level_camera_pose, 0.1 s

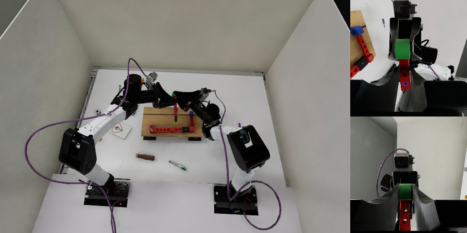R 6 721 503, -67 -22 71, -26 96 6, 23. L -7 718 461, 93 24 27, 27 -96 -8, 17. Camera 984, 0 88 47, 100 0 0
R501680376433478571474596506023 L498680365593524527527404492017

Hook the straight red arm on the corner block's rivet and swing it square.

R501680375433477571474596507011 L499680366593525527527404493005
